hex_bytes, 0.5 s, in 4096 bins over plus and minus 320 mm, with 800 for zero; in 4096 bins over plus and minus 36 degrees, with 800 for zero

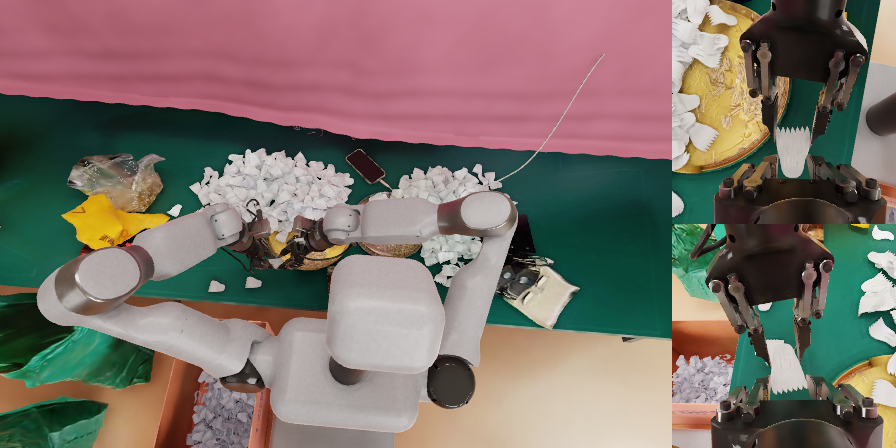R -146 1116 449, -61 79 -4, 1 6 100, 37. L -169 1112 445, 29 96 5, 16 0 -99, 29. Camera 1236, 2 89 46, 100 -2 0

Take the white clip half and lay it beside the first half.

80080080080C8138076A28058047FB80A7FB7FFBF3
